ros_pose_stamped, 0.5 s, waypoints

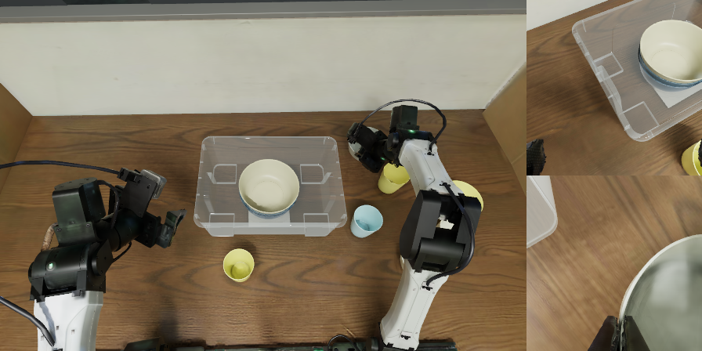R 527 -285 94, 45 29 -85, 78 -59 21, 4. L 289 213 287, 67 -37 -64, -48 -88 0, 92. Camera 21 20 883, 49 -2 -87, -3 -100 1
right_pose: {position: {x: 0.5272, y: -0.2849, z: 0.0943}, orientation: {x: -0.848, y: -0.453, z: -0.275, w: 0.023}}
right_gripper: {position: 0.0044}
left_pose: {position: {x: 0.2892, y: 0.2135, z: 0.2875}, orientation: {x: 0.877, y: -0.225, z: 0.410, w: 0.108}}
left_gripper: {position: 0.0923}

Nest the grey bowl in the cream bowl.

right_pose: {position: {x: 0.5233, y: -0.2601, z: 0.2050}, orientation: {x: -0.871, y: -0.401, z: -0.284, w: 0.005}}
right_gripper: {position: 0.0000}
left_pose: {position: {x: 0.2892, y: 0.2133, z: 0.2875}, orientation: {x: 0.877, y: -0.226, z: 0.411, w: 0.108}}
left_gripper: {position: 0.0932}
